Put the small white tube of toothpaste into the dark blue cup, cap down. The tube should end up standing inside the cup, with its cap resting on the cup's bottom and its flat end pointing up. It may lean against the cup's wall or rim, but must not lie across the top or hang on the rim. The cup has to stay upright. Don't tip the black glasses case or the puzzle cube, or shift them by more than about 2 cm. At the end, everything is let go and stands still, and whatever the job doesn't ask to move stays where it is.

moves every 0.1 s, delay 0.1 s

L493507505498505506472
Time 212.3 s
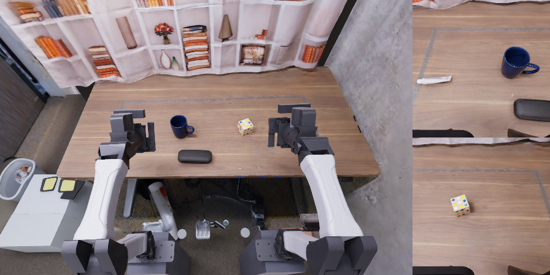C556 R561673362496569572600500505074 L433669365497564577600500504073

L485513511496511511472
L480520515494515516485
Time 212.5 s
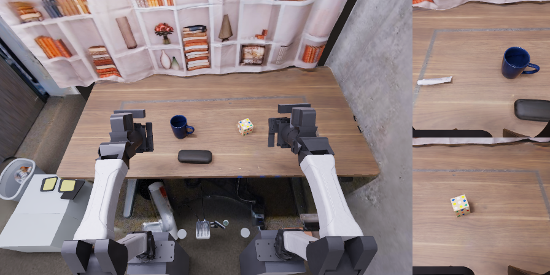C556 R561673362496569572600500505074 L432669366497563578600504501038

L475526517491517518507
L475527516491519519500
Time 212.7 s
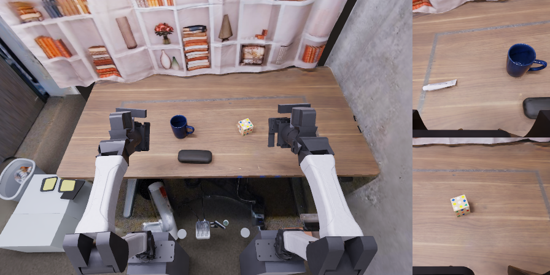C556 R561673362496569572600500505074 L428673369496566575599512494047

L474524517492520519500
L474523516492521519500
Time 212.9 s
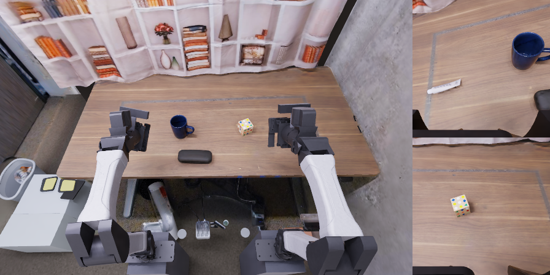C556 R561673362496569572600500505074 L426675371496568573597519487046

L474523517492521519500
L474523517492521519500
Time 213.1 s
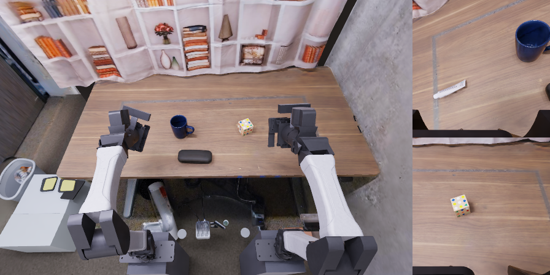C556 R561673362496569572600500505074 L422678373497570571594527477046

L474523517491521519500
L474524517491521519500
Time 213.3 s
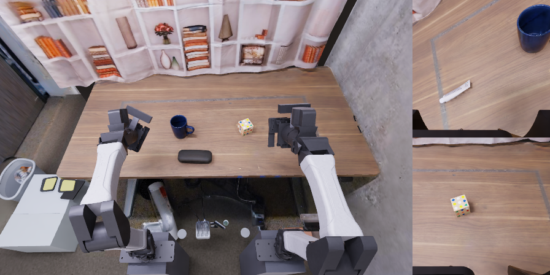C556 R561673362496569572600500505074 L419681376496573568588535468046

L473524517492521519500
L473525517491521519500
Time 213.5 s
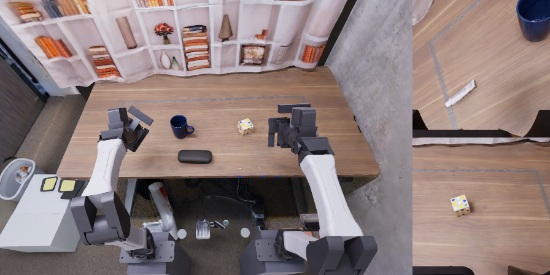C556 R561673362496569572600500505074 L415685379496575566579543456046

L474525516491520519500
L474526517491520520500
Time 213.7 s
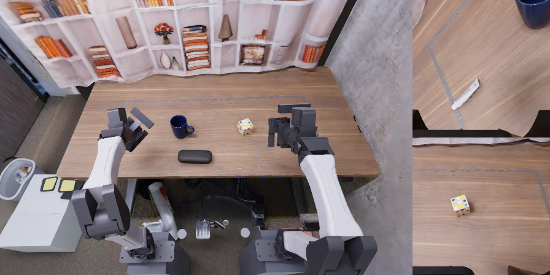C556 R561673362496569572600500505074 L412688381496577564572547449046

L474527516491520520500
L474528516490519520500
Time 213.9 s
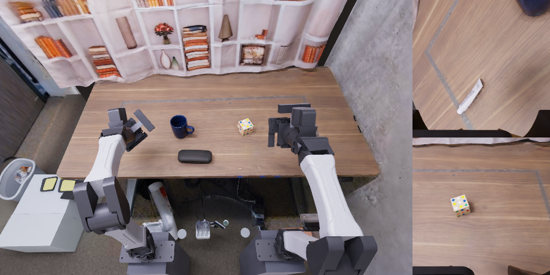C556 R561673362496569572600500505074 L409692385495579562559552439046

L474528515490518521500
L480521510492513515500
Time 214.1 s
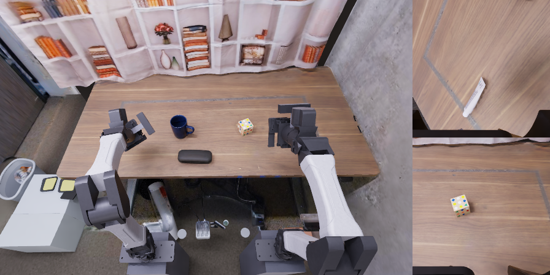C556 R561673362496569572600500505074 L407696387493580559548555432046

L482521508492512514500
L483520508493511513500
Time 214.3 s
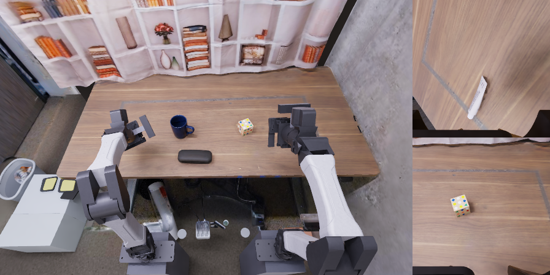C556 R561673362496569572600500505074 L405698388492581558542555428046

L483522509493511513500
L487520504493508509500
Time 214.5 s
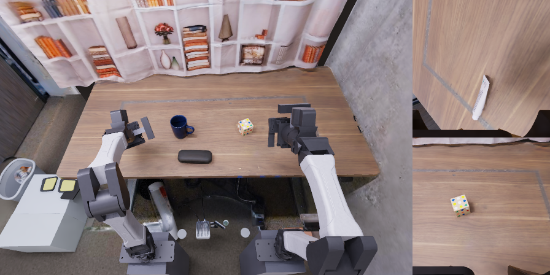C556 R561673362496569572600500505074 L404700391490581557532557424046

L488519502494506508500
L489518503494505507500
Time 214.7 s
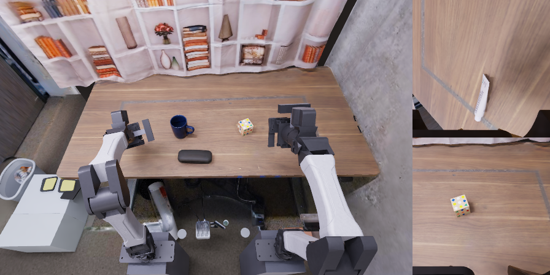C556 R561673362496569572600500505074 L403701391489582556528557423046

L489520502494505507500
L490522501493505507500
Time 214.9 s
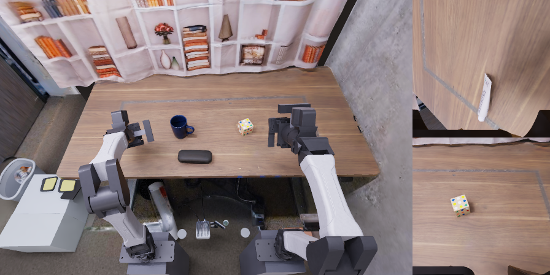C556 R561673362496569572600500505074 L402702392488582556524557422046

L490520501494505506500
L490521501494504506500
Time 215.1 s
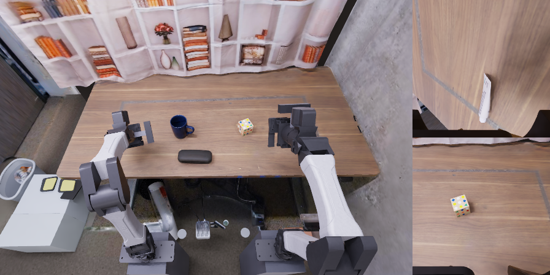C556 R561673362496569572600500505074 L402703393487582556520557420046

L491520500494503505500
L492519498494502504500
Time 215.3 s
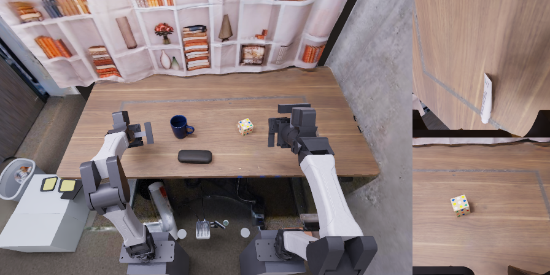C556 R561673362496569572600500505074 L401704394486582556516557420046

L493516496495501502500
L494515496496500502500
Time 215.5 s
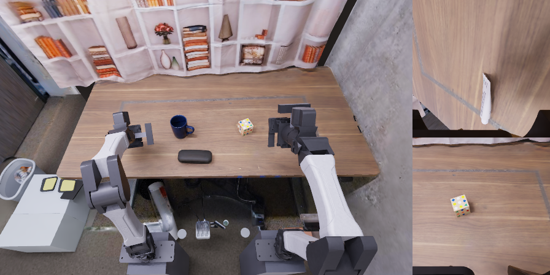C556 R561673362496569572600500505074 L401705394486582555514556419046

L494515496496499501500
L495515495496499501500
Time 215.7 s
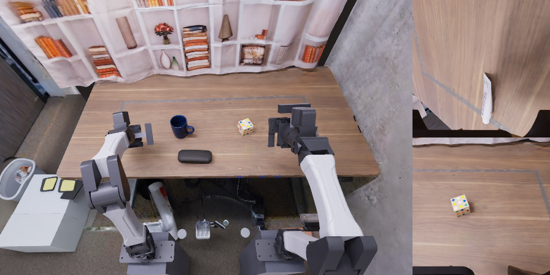C556 R561673362496569572600500505074 L400705394485582555514557419046

L496515495496499500500
L497510496497500500500
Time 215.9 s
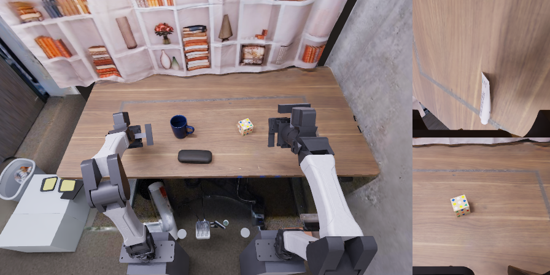C556 R561673362496569572600500505074 L399707394485583553514555418046

L499507496
L500504497
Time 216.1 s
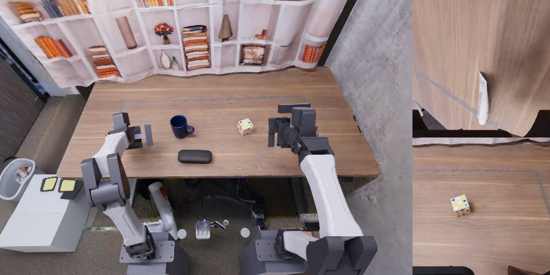C556 R561673362496569572600500505074 L399707394485583553514555417046

L501504497
L502504497
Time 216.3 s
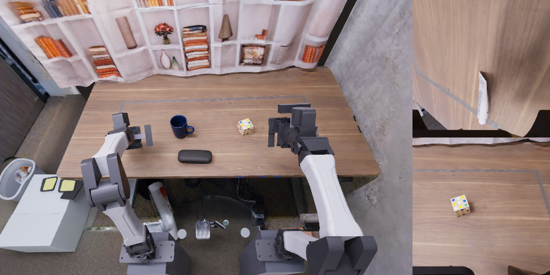C556 R561673362496569572600500505074 L399708394485584553514555417046

L501504497
L501503498
L501501499
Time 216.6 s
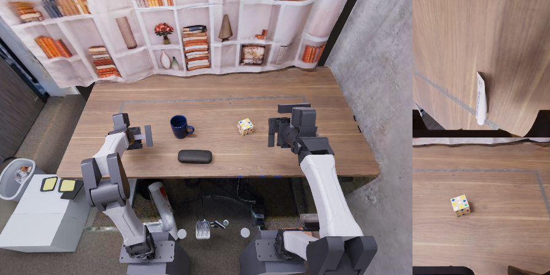C556 R561673362496569572600500505074 L399708393485584552514554417046

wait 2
L503512509
L505522517
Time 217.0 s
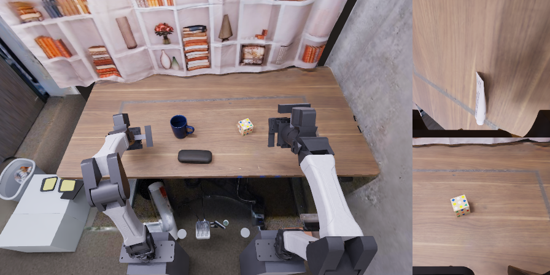C556 R561673362496569572600500505074 L399709394485584552514554417046

L506522516
L506517517
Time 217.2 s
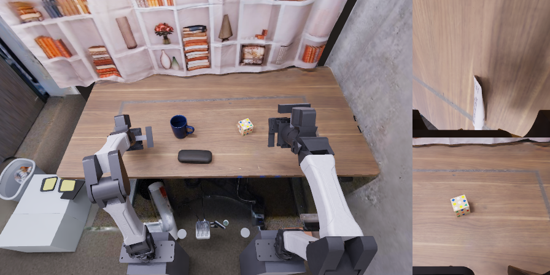C556 R561673362496569572600500505074 L399716394485586549514551415046

L508507521503499500500
L508505523504499500500
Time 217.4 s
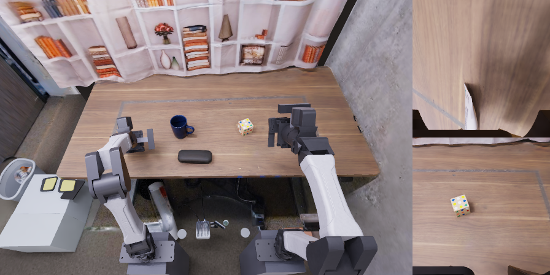C556 R561673362496569572600500505074 L399720396485586549514550415046

L508503523504499500500
L506499522505499501500
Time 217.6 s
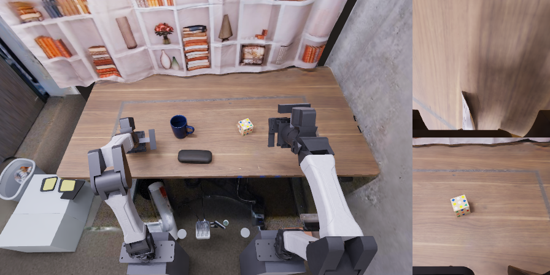C556 R561673362496569572600500505074 L400723397486587548514550414046

L506496521505499501500
L506497518504499500500
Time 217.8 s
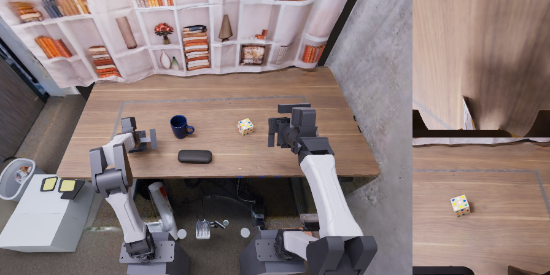C556 R561673362496569572600500505074 L400723398485586549514551415046

L506500517503499499500
L506502517503500499500
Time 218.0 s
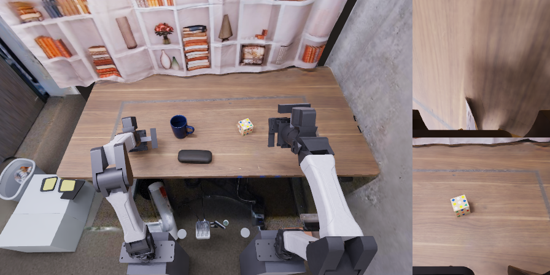C556 R561673362496569572600500505074 L400723400483585549514551415046

L507504516503500499500
L507505514503500499500
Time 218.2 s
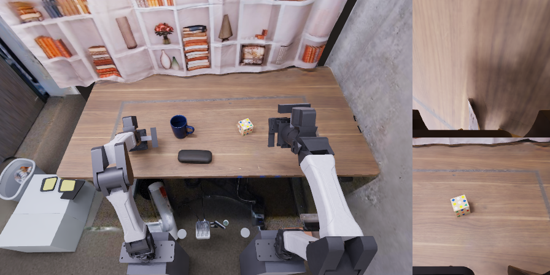C556 R561673362496569572600500505074 L400723401482585550514552416046

L506505513
L506506512502501498495
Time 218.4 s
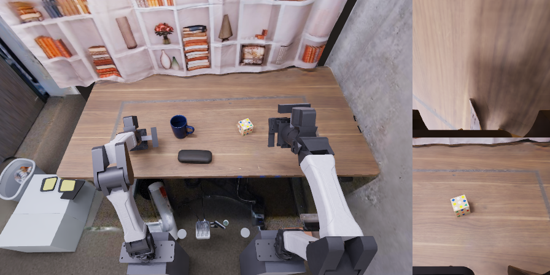C556 R561673362496569572600500505074 L400723401482584550514553416046

L507507512501501497495
L507506511501501497493
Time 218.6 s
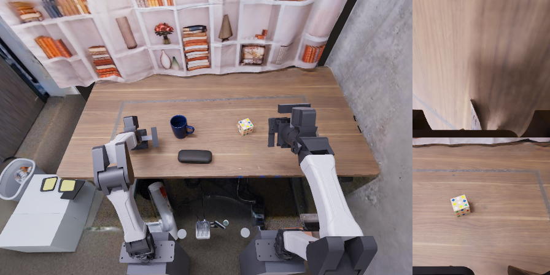C556 R561673362496569572600500505074 L400723401481584550514553416039

L507505511501501497493
L507505510501501497495
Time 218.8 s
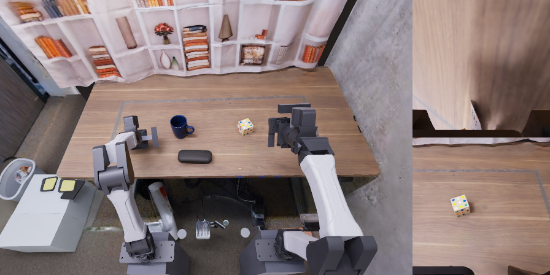C556 R561673362496569572600500505074 L400724402481585550514552416030

L507503511502501497493
L507503511502501497493
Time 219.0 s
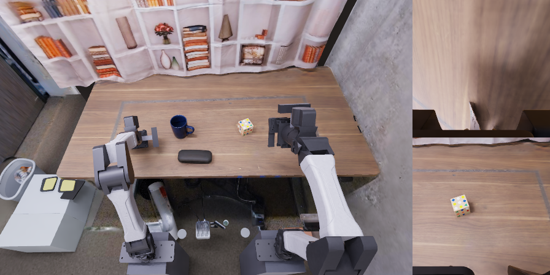C556 R561673362496569572600500505074 L400724402481585550514552416029

L507503510502501497493
L507503505501501497493
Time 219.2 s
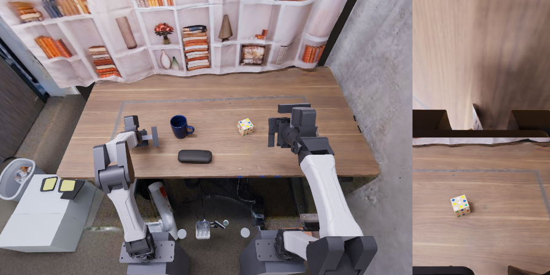C556 R561673362496569572600500505074 L400724403482584551515553417023

L506501505501501498493
L506502502500501498495
